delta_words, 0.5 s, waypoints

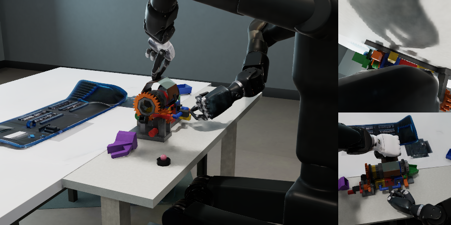R 65 418 1319, -77 45 45, -30 36 -88, 0, tips -33 95 165, -34 123 173, -33 94 115, -52 95 113, -70 99 108. L -42 310 1344, -29 95 10, 36 1 93, 31, tips 3 89 164, 5 142 177, 14 99 111, 32 102 111, 50 107 111. Camera 466, 0 30 95, 100 0 0

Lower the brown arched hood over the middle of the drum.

L left 4 near 11 tipaway 0 close 31t500500500
